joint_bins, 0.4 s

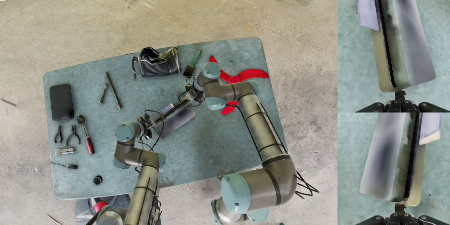R joints 90 -64 90 -107 -77 54, 597 -85 106, -16 22 -96, 81 58 0, 0. L joints 68 -85 125 -139 -102 -129, 474 173 104, 7 -25 -96, -96 -27 0, 0. Camera 390 76 1233, 13 -2 -99, -17 -99 0

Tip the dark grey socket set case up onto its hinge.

127 124 132 128 128 127 1 126 124 130 129 128 126 0
